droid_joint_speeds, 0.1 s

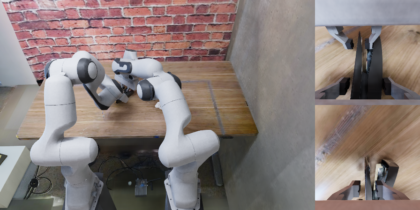R joints 17 66 9 -56 10 113 103, 667 86 41, -26 22 -94, -65 -76 1, 27. L joints 1 40 -18 -119 -48 179 124, 601 122 30, 32 -26 -91, -66 -75 -1, 58. Camera -466 -105 1113, 67 -2 -74, -3 -100 0

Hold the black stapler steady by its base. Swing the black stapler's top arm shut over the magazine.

[-0.01, 0.00, 0.00, 0.01, 0.00, -0.01, 0.00, 0.68, -0.42, -0.06, 0.45, 0.06, 0.20, -0.35, -0.46, 0.23]
